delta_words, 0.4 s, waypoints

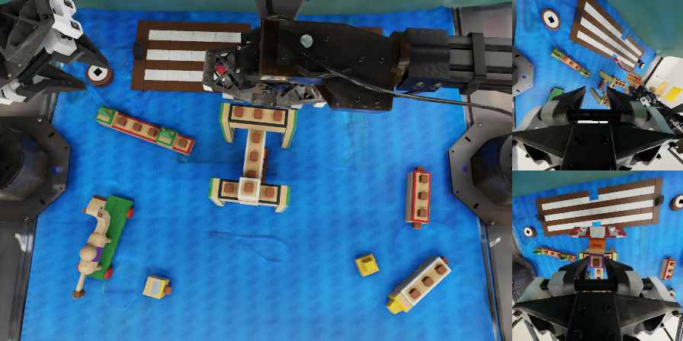R 10 475 220, -3 96 29, 99 7 -12, 31. L -225 434 225, 46 87 15, 80 -49 35, 43. Camera 678, 0 98 20, 100 0 0

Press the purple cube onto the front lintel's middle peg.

R left 3 down 21 near 11 ccw 1 tipright 2 close 31 L left 3 down 14 away 1 tipleft 3 close 1
